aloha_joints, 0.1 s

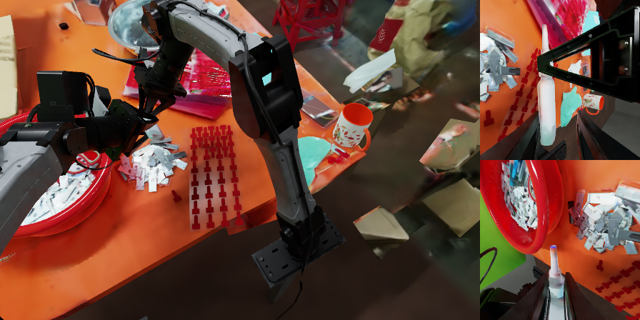R joints 10 119 114 -82 -41 11, 384 -49 189, -7 65 -76, -2 -76 -65, 17. L joints -29 87 69 -28 27 -51, 328 -37 207, 32 -70 -63, 5 -66 75, 38. Camera -117 -1 706, 47 -27 -84, -49 -87 1
[-0.499, 1.523, 1.212, -0.483, 0.478, -0.897, 0.39, 0.180, 2.073, 1.989, -1.425, -0.711, 0.199, 0.17]

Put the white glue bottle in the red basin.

[-0.504, 1.551, 1.195, -0.450, 0.457, -0.914, 0.40, 0.180, 2.073, 1.989, -1.425, -0.711, 0.199, 0.00]
